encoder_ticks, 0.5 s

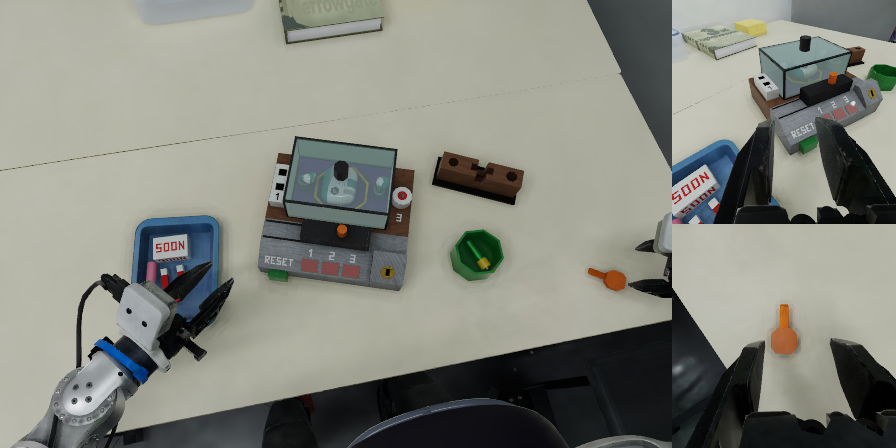R joints 12 -78 -12 31 23 -10 78, 181 -384 57, 29 37 -88, 82 -58 3, 44. L joints -77 93 -127 -14 -76 -48 -15, 275 142 125, 62 -74 -25, -77 -64 0, 26. Camera 104 41 686, 34 -8 -94, -23 -97 0
2179,1166,1911,2404,2306,1936,2937,44,1169,3105,607,1883,1183,1501,1872,26

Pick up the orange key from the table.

2174,1165,1931,2439,2289,1915,2943,44,1169,3105,607,1883,1183,1501,1872,26
